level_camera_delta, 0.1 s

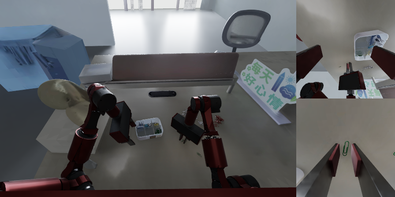R 185 705 387, 0 100 0, 71 0 -70, 21. L -80 590 355, 34 94 0, -1 0 100, 92. Base. Head 0 45. Camera 717, -1 71 71, 100 1 0

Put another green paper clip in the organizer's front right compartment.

R500500500500500500495 L500500500500500500499 B500500500
